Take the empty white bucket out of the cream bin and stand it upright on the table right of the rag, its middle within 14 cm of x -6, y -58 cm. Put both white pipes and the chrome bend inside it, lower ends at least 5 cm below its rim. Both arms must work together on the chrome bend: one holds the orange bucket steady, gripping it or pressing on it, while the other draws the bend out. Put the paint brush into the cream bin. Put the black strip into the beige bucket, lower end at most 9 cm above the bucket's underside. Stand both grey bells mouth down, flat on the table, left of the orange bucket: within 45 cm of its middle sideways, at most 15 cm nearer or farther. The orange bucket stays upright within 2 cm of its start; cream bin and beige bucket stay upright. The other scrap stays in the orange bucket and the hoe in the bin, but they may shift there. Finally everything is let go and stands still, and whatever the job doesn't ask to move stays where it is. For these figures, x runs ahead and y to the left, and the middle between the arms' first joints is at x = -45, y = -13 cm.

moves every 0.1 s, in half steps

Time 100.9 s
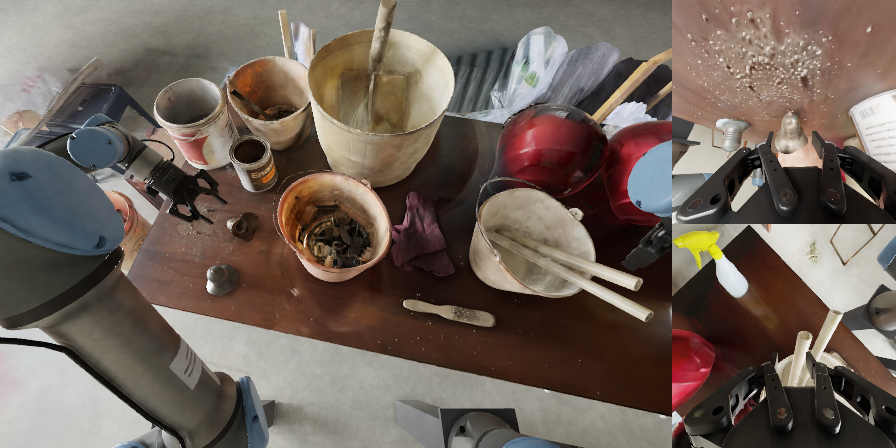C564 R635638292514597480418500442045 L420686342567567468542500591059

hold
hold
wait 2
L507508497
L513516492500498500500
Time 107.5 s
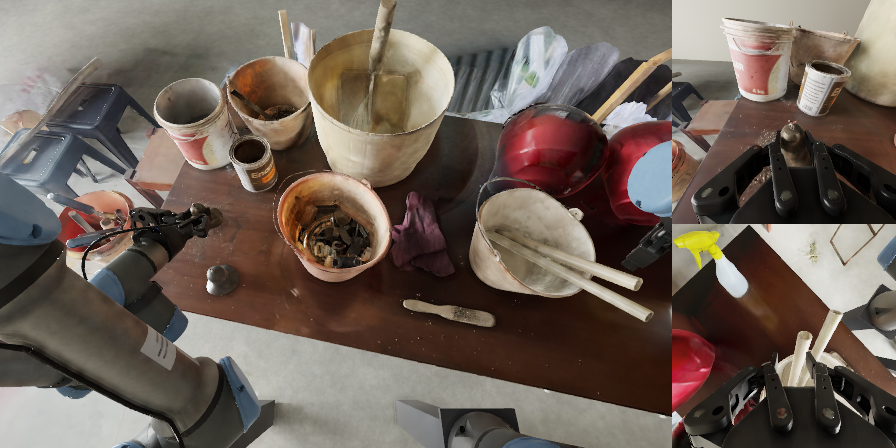C564 R635638292514597480418500442045 L409683345522551583598489481038

L494500501511506506490
L494498501511506506490
L493498503511504506490
L495498503511504506490
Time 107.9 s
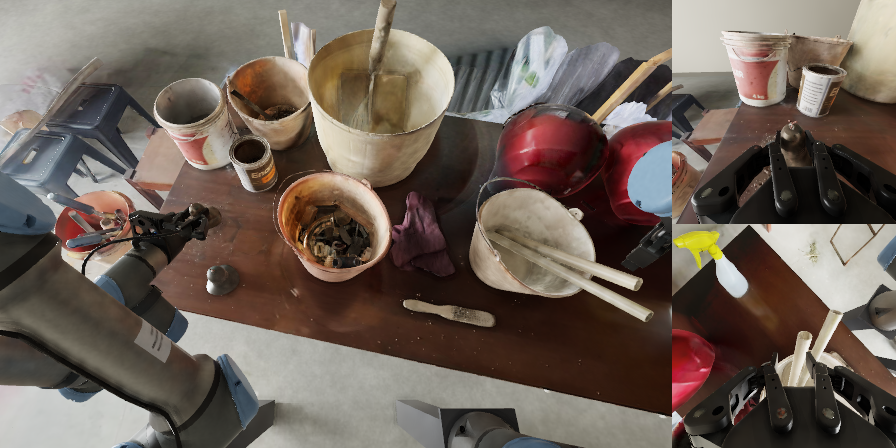C564 R635638292514597480418500442045 L408682345523547586597493478038

L494500501512506504490
L494498501511506506490
L494498501511506506490
L495498503509504505490
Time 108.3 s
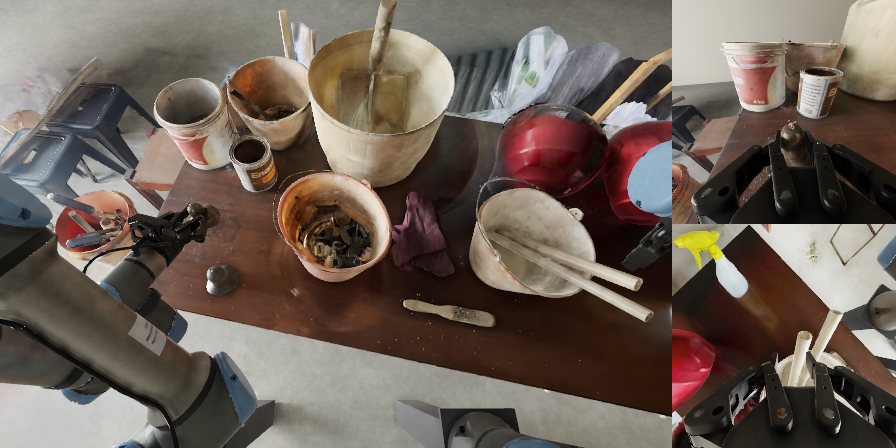C564 R635638292514597480418500442045 L407682345524541588597499474038

L498500502506502501490
hold
hold
hold
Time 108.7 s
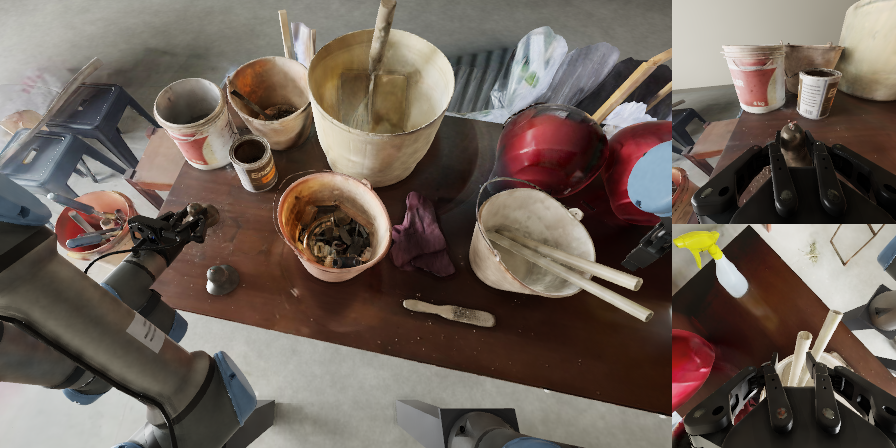C564 R635638292514597480418500442045 L407682345525539589596500474038

hold
L500508500
L500514500
L500520500
L500518500
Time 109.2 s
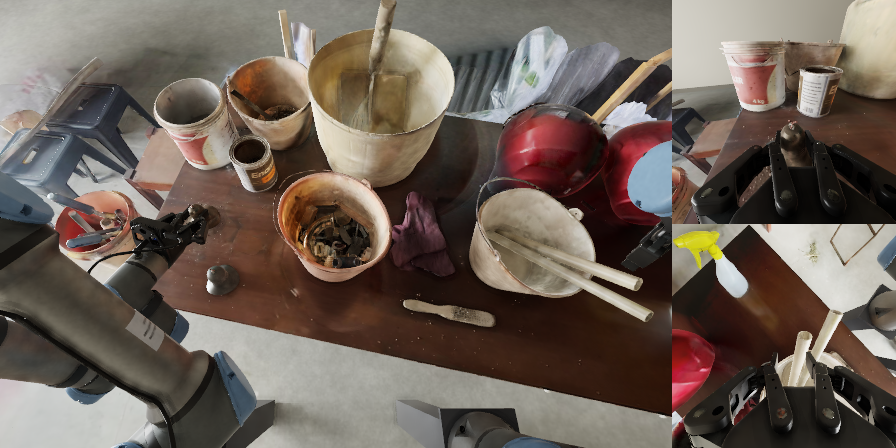C564 R635638292514597480418500442045 L407685345525539589596500474038

L502520500
L502518500
L502516502
L500514502
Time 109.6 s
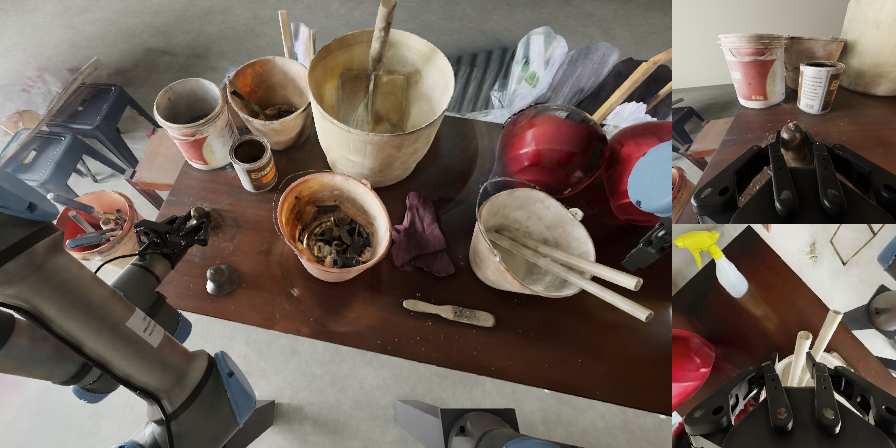C564 R635638292514597480418500442045 L407687345525539589596500474038

L500508500500500502528
L500504500500500502528
L500502500500500500528
L502500500500500500521
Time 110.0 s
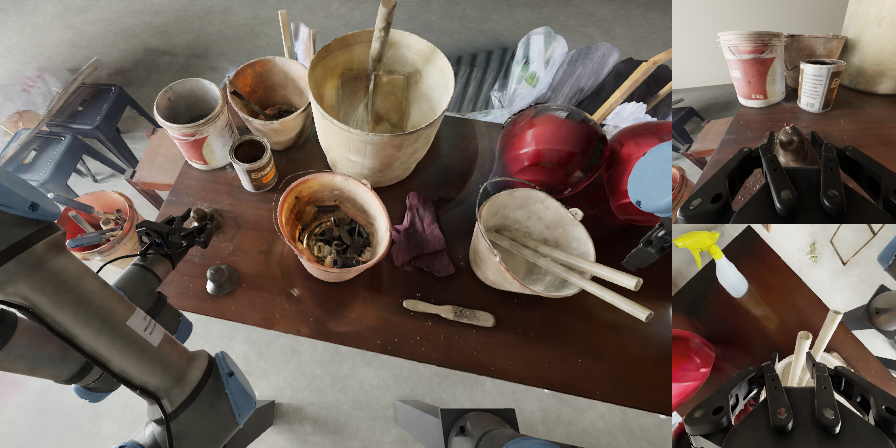C564 R635638292514597480418500442045 L407688345524539589596500473062

L502498500500500500508
L500500500
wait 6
L499490496
L499478494
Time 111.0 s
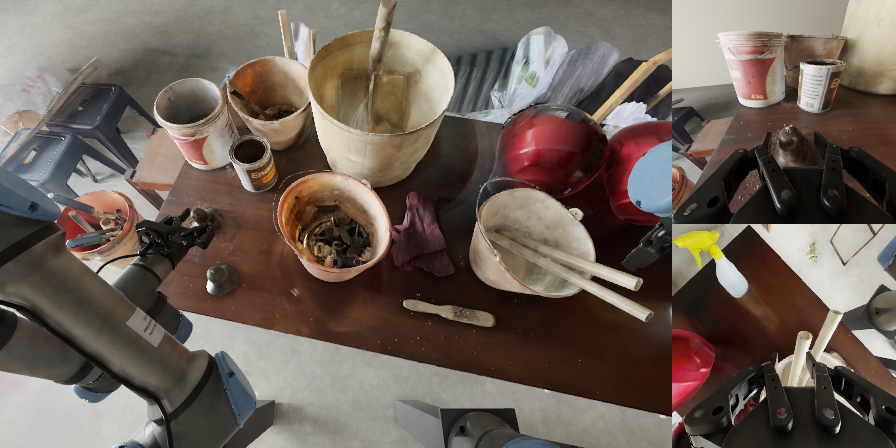C564 R635638292514597480418500442045 L407688345524539589596500474066

L497468492
L497468492
L497470492
L499470492
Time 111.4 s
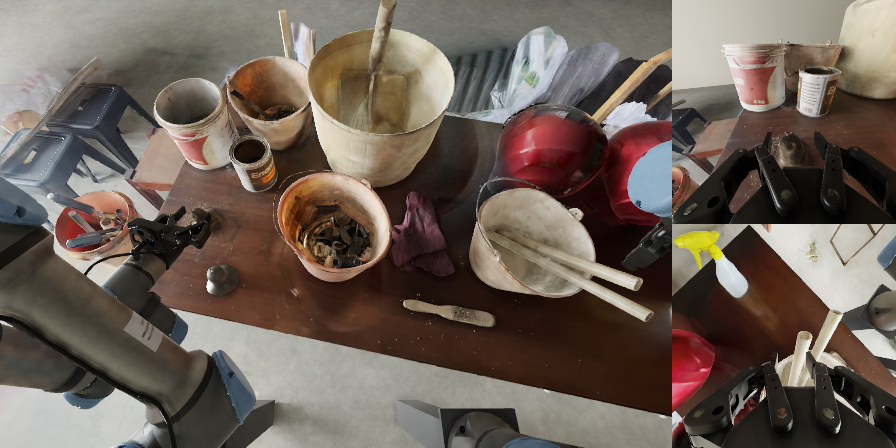C564 R635638292514597480418500442045 L406682344524539589596500474066

L499470492
L497468492
L499480496
L498490498
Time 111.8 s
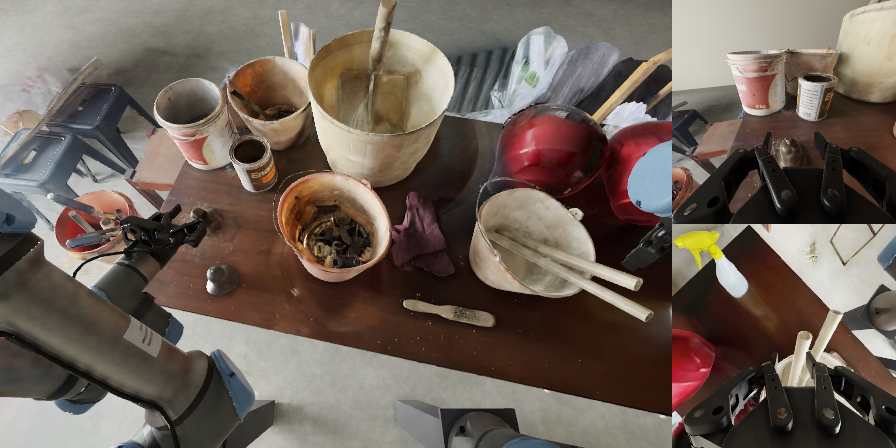C564 R635638292514597480418500442045 L406678342524539589596500474066

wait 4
L503498505
L512494514498504502500
L526486528497506506500
L540474542495510509500
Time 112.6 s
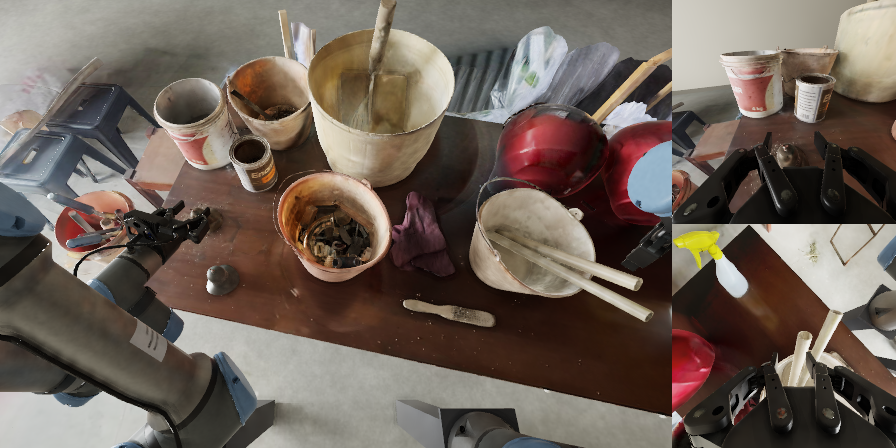C564 R635638292514597480418500442045 L409676345526541587596501471066

L559460553494512513500
L576440562492514515500
L598422563493514517500
L619400560495516518500
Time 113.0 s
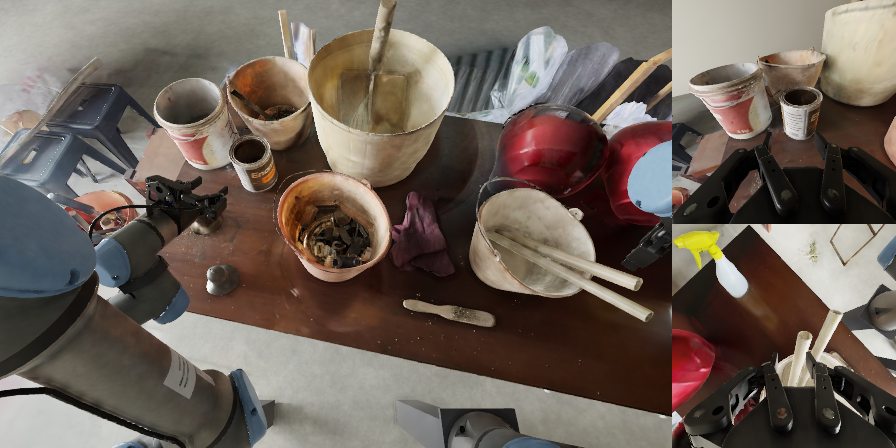C564 R635638292514597480418500442045 L424665356529548583592509463066

L639380547497516518500
L653360529497518520500
L665344506499516520500
L669334480501516518500
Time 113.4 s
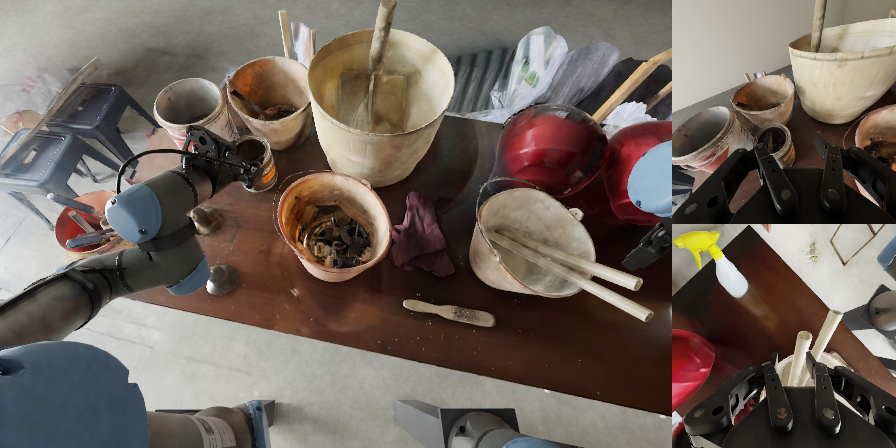C564 R635638292514597480418500442045 L452640360532553579586519453066

L664330455504514517500
L649334433506514515500
L631344418506514513500
L610360413506512511500
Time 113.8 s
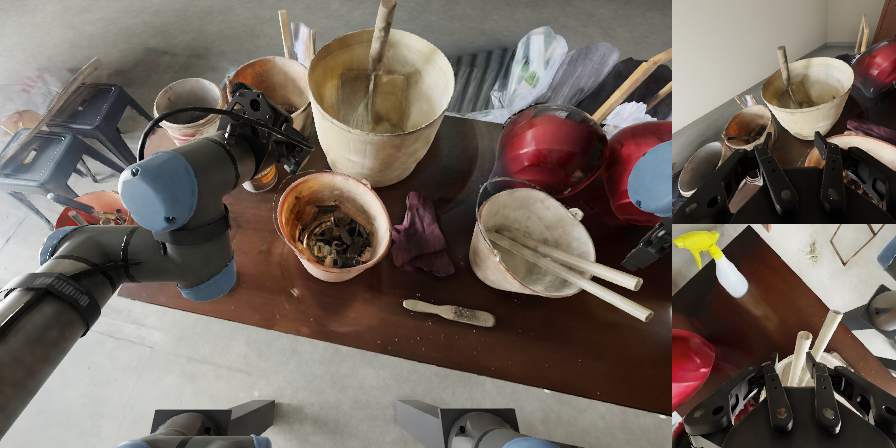C564 R635638292514597480418500442045 L479611348534553577579528446066

L585382417505508509500
L560412432505506507500
L535446455
L515476480
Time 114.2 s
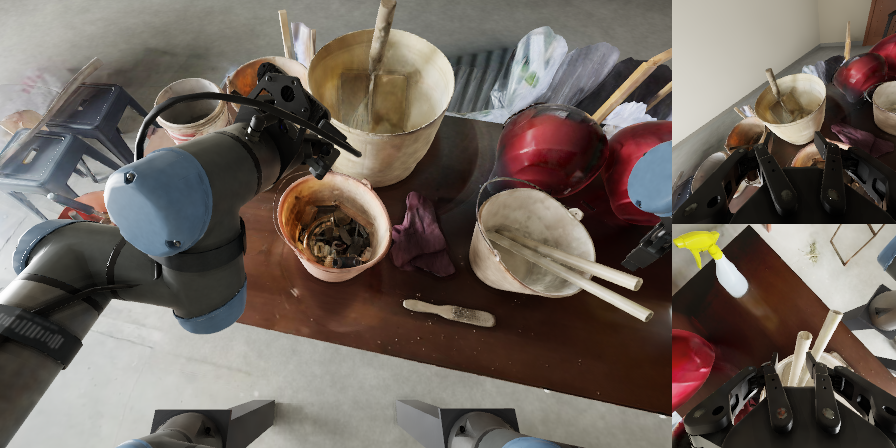C564 R635638292514597480418500442045 L489597337535553577576532444066

L503492494
hold
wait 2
L508514497498500502500
L535554485493500505500
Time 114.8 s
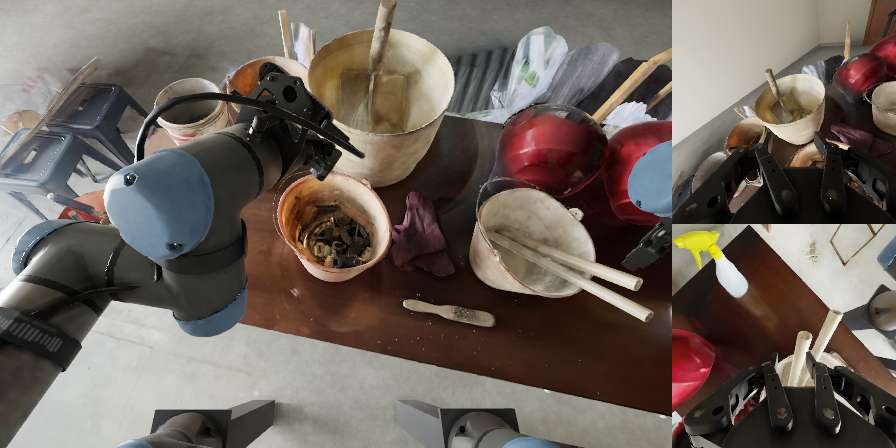C564 R635638292514597480418500442045 L490598336534554577576532444066

L568612461488498510500
L597660431485498518500
L606686398486498524500
L599690373488500527500
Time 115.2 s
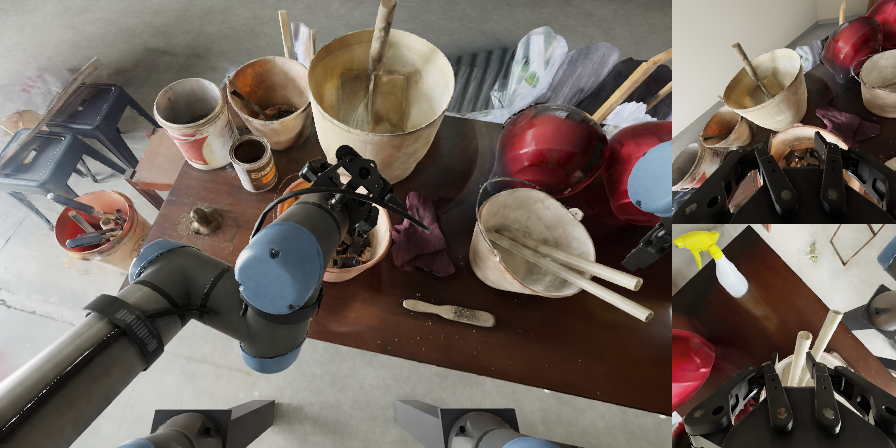C564 R635638292514597480418500442045 L505621326528562573573535442066

L581676358494500527500
L559646361500502526500
L537610382505502523500
L518568422504502515500
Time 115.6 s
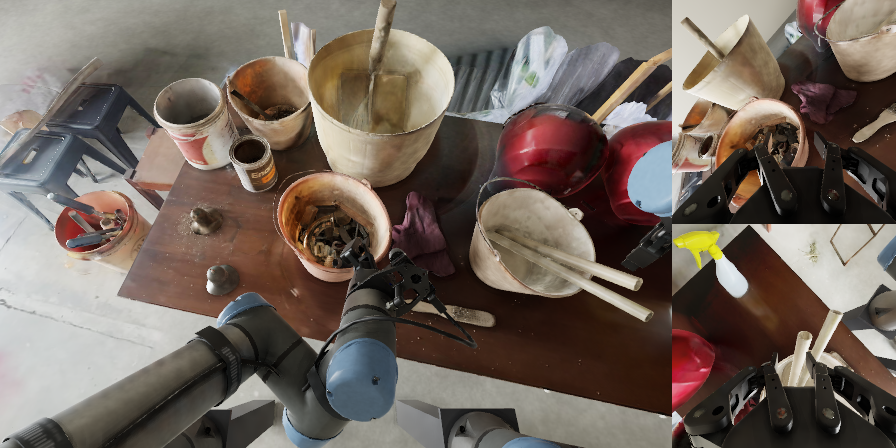C564 R635638292514597480418500442045 L517650299517567572566547441066

L505530464501500506500
L499508492
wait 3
R500500502
R495500507500502500500
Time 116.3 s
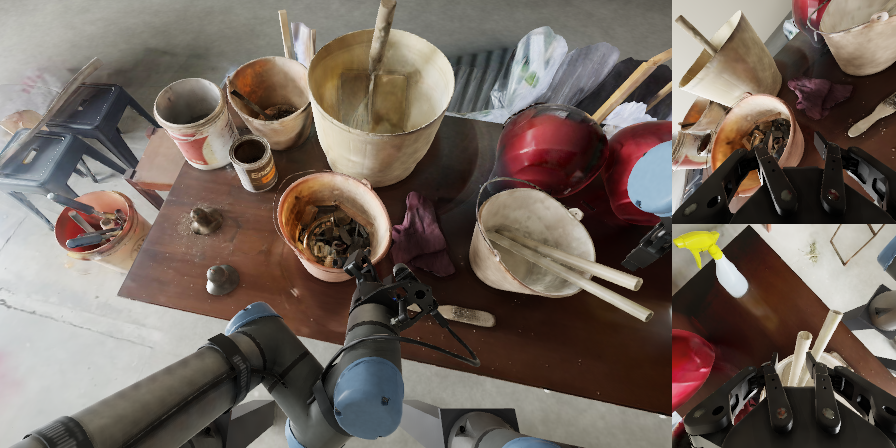C564 R635638293514597480418500442045 L517653297516567573565548441066

R487500516502506498500
R478500525505510497500
R473500534505514495500
R466502539507516495500
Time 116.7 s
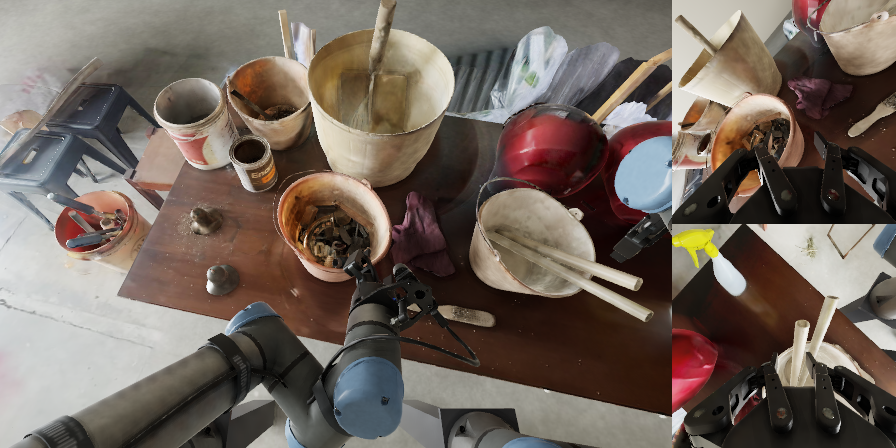C564 R631638297515597482415504448045 L517653297516567573565548441066

R459502547507520495500
R450502551509522493500
R443502558509526493500
R434500561511526494500
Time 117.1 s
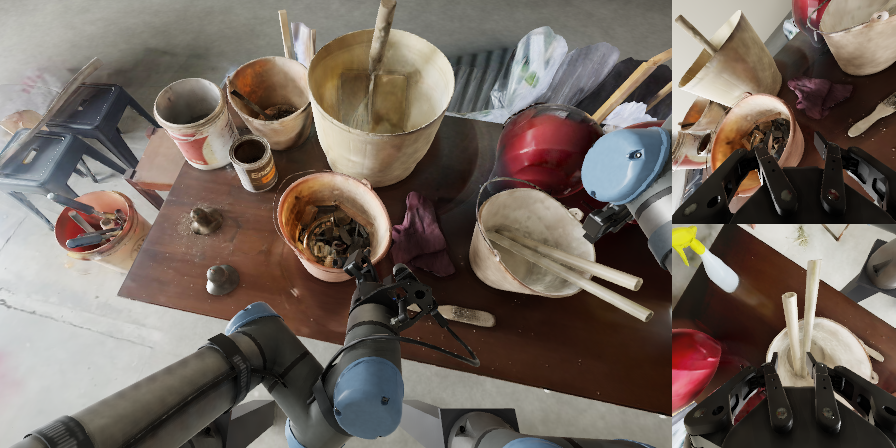C564 R621638307517597485408510461045 L517653297516567573565548441066

R428500562513528494500
R420502563513530494500
R414504562515532496500
R408502561515534496500
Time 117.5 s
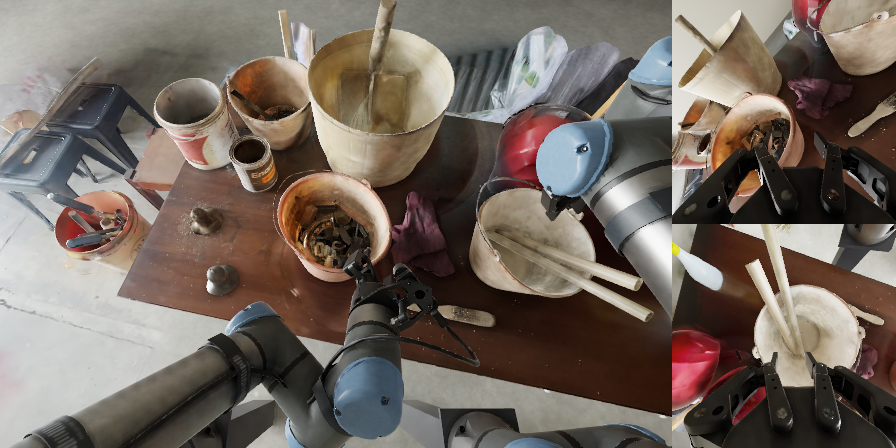C564 R607639318518598490403515481045 L517653297516567573565548441066

R401502558515534496500
R395502557515536496500
R391504553514536498500
R388504548516536500500
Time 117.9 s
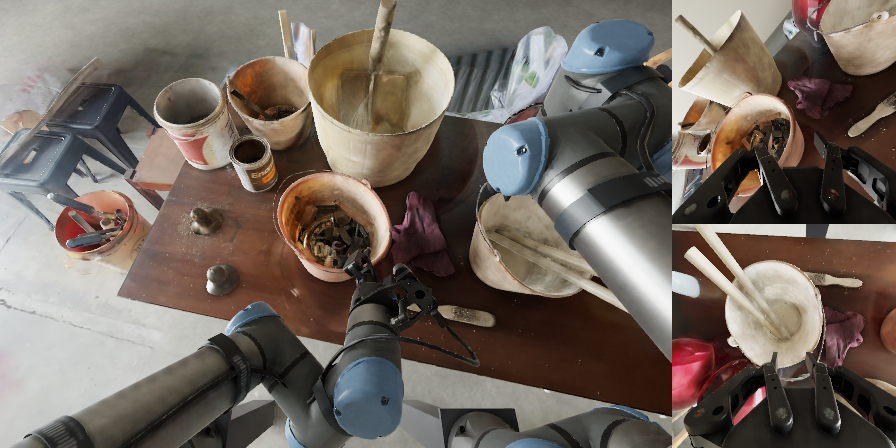C564 R588639328518598495402518505045 L517653297516567573565548441066

R384504544514536500500
R381504537514536500500
R382504531514536502500
R381504525514534504500
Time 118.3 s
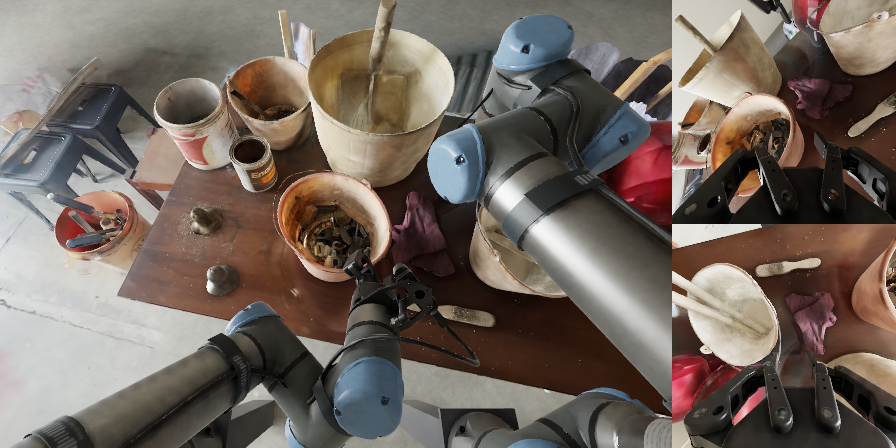C564 R566640334517599500405516529045 L517653297516567573565548441066

R384504521514532504500
R385504515512532504500
R391504510512532504500
R396502505509530505500
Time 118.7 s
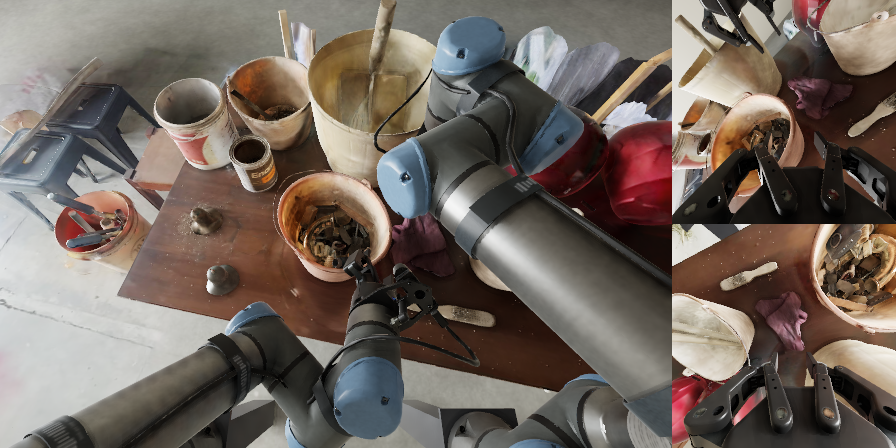C564 R546640337515599505413511548045 L517653297516567573565548441066

R403504502509526505500
R409504499507524505500
R420504496506522503500
R430502496506520503500
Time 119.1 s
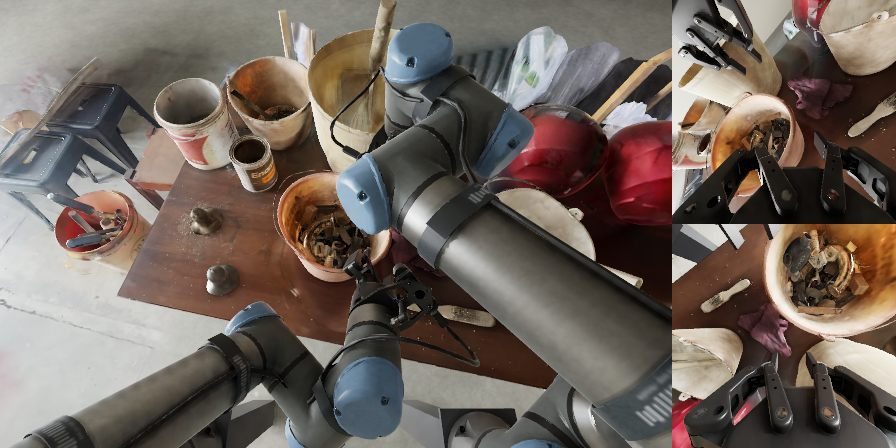C564 R530641337513599507421506561045 L517653297516567573565548441066

R440502493506516503500
R452502495503512505500
R464502497502510502500
R478502499502506502500
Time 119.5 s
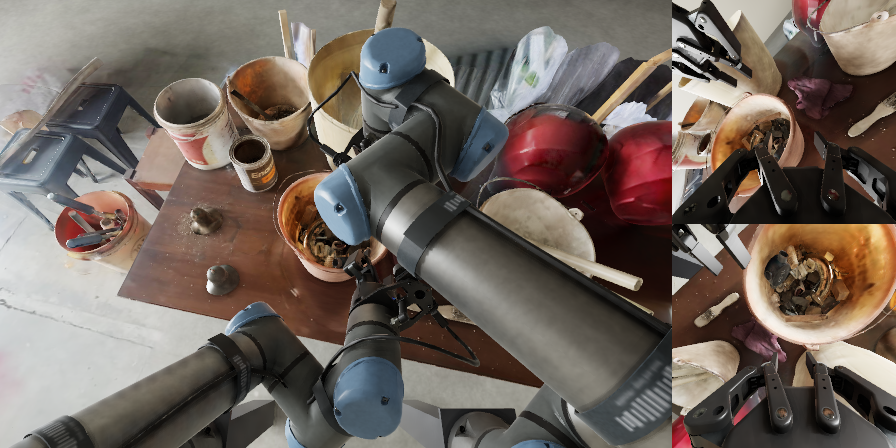C564 R522641336511599508426503567045 L517653297516567573565548441066

R490502499
hold
hold
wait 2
R494502499500502500500
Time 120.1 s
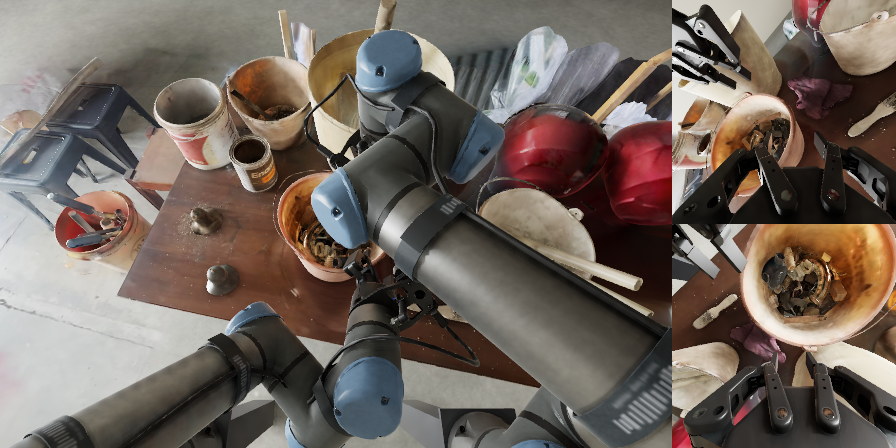C564 R521641336511599509427502568045 L517653297516567573565548441066

R480512499500510500500
R460526498500520500500
R440540497500530502500
R424548493500536502500
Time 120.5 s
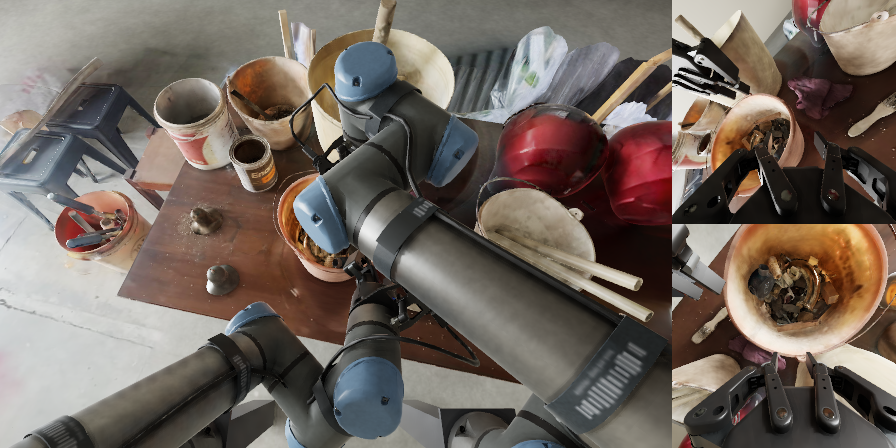C564 R514646335512599507436502577045 L517653297516567573565548441066

R417556490502542502500
R413560485502544500500
R414562483502544500500
R420558480500540500500
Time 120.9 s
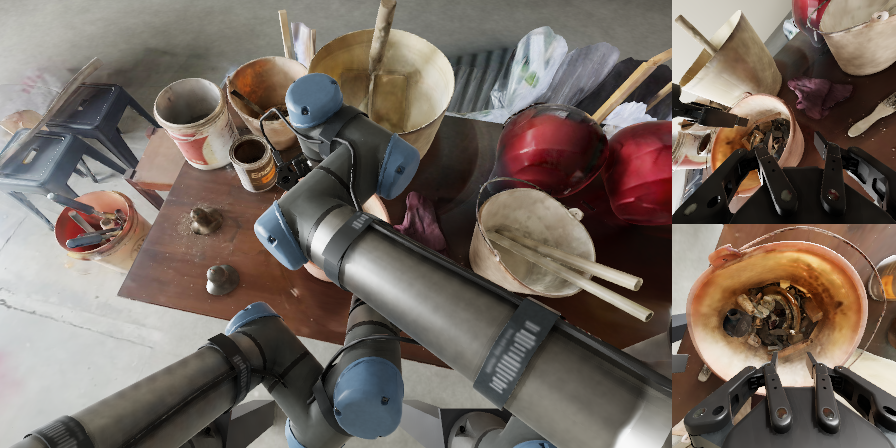C564 R498657332513599505460501592045 L517653297516567573565548441066

R430552482500534500500
R448542484500528500500
R465528489500518500500
R484512496500508500500
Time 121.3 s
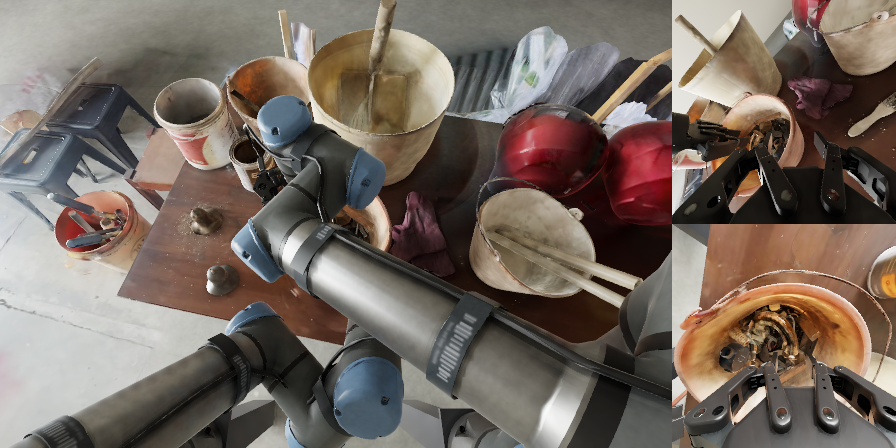C564 R490663330514599503475500597045 L517653297516567573565548441066

R494504499
hold
hold
hold
R502514500 L503506507500500500470
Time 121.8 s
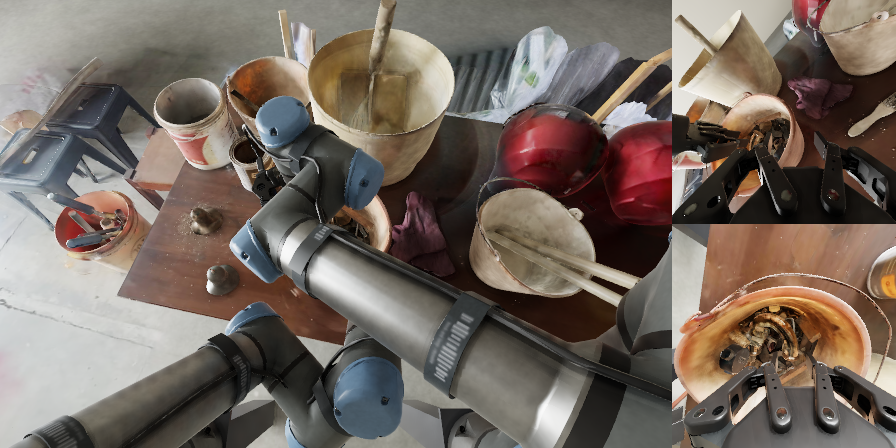C564 R489663330514599503475500597045 L517653297516567573565548441066

R502524500 L504512513500500500470
R506532501 L505516519500500500473
R506532501500498502500 L505514521500500500488
R508532501 L507514521
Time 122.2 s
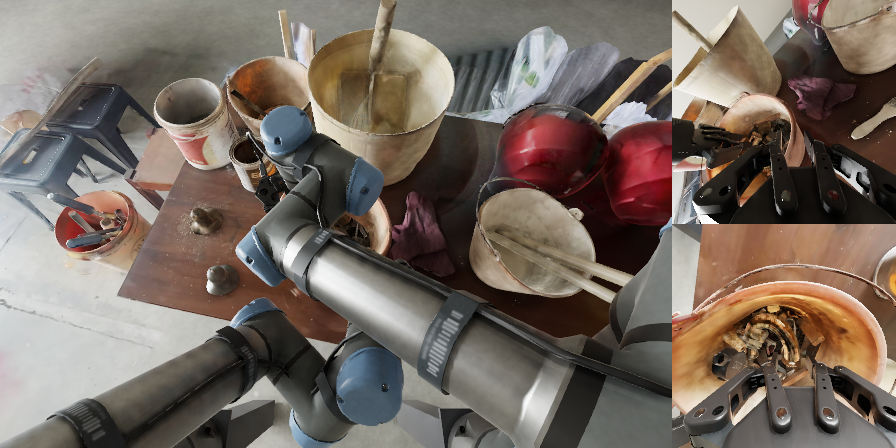C564 R490669330513599503474500597045 L518656300516567572565548441036

R506534501 L507514519
R506534501 L507516519
R506534501 L505516519500498500500
R506532501 L504512517
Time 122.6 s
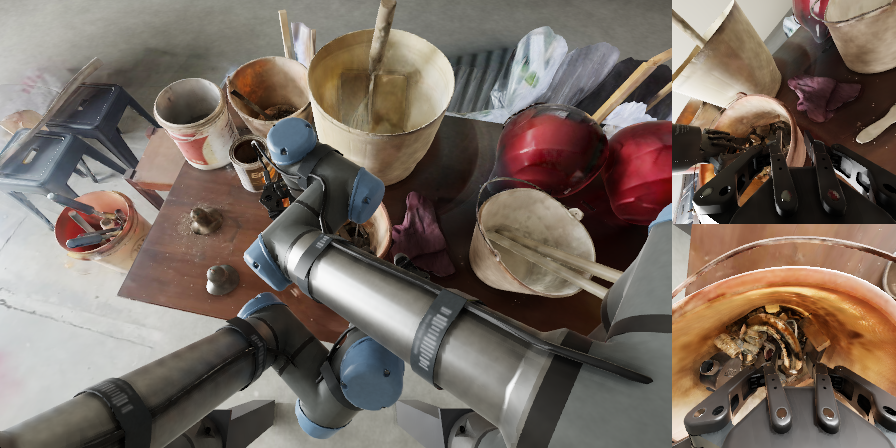C564 R490674330513599503474500597045 L519659303516567572565548441036

R506532501 L503506510
R506524501 L501500506
R506516501
R504506501500500500460 L502498502502500500463
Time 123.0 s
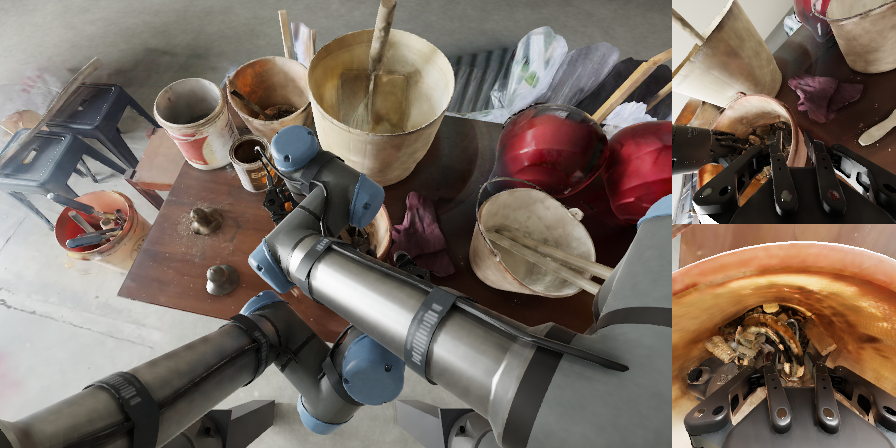C564 R491678330513599503474500597045 L519659304515567572565548442035

R502504500500500500460 L502498500500500500463
R502502500500500500460 L500500500500500500465
R502502500500500500469 L500500500500500500481
R502502500500500500469 L500498500502500500486
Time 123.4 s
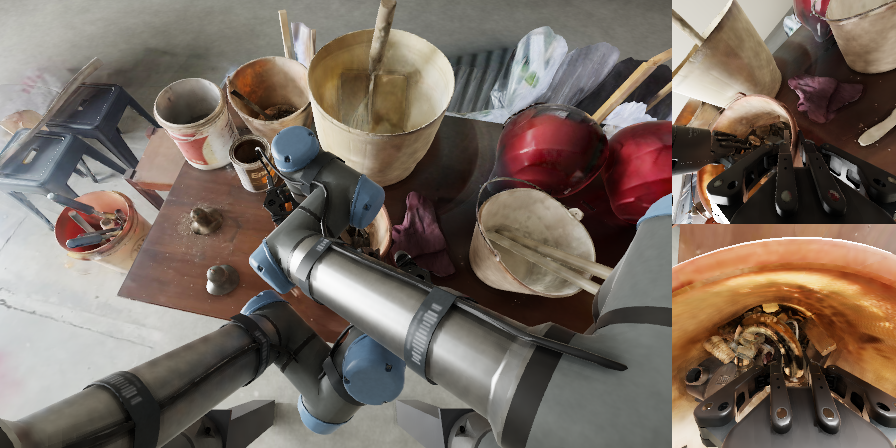C564 R491678330512599504474500596031 L519660304515567572565548441014

R502502500500502500469 L500498500502500500486
L500498500500500500486
hold
hold
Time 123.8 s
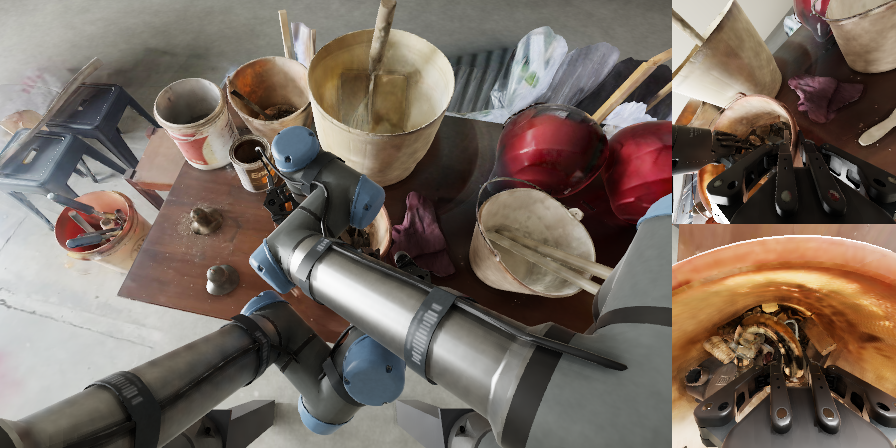C564 R491678330512599504474500597031 L519660304515567573565549442014

hold
hold
R500490500497494508490
R498478502494490515490
R496468501493488521490
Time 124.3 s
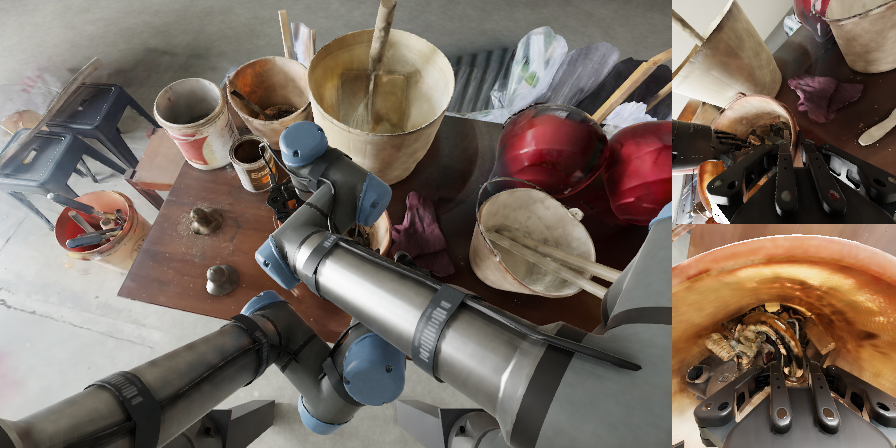C564 R491677330507600501471501596031 L519659304515567572565549441014

R493464503495490523490
R495464503492488525490
R495464503490488525490
R495462503490486527490
